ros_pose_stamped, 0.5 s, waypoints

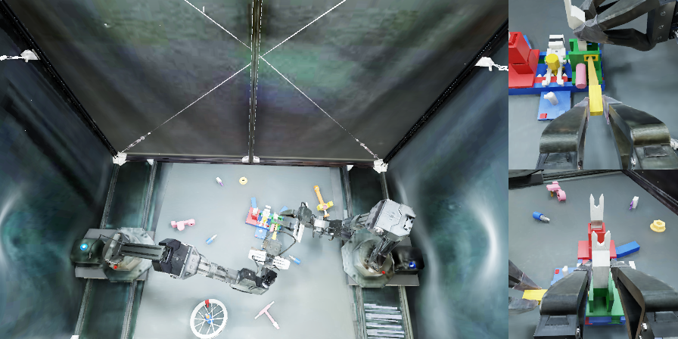R 143 -110 96, 26 93 -27, 96 -27 0, 16. L 62 -97 62, 83 -23 -50, -26 -96 1, 12. Camera -202 5 1269, 43 -2 -90, 2 -100 3
right_pose: {position: {x: 0.1434, y: -0.1099, z: 0.0964}, orientation: {x: -0.634, y: -0.482, z: -0.481, w: 0.366}}
right_gripper: {position: 0.0162}
left_pose: {position: {x: 0.0616, y: -0.0966, z: 0.0624}, orientation: {x: 0.859, y: -0.113, z: 0.494, w: 0.069}}
left_gripper: {position: 0.0119}

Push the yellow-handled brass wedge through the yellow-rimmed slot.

right_pose: {position: {x: 0.1436, y: -0.1099, z: 0.0966}, orientation: {x: -0.634, y: -0.482, z: -0.481, w: 0.366}}
right_gripper: {position: 0.0000}
left_pose: {position: {x: 0.0801, y: -0.1021, z: 0.0610}, orientation: {x: 0.856, y: -0.112, z: 0.499, w: 0.073}}
left_gripper: {position: 0.0000}
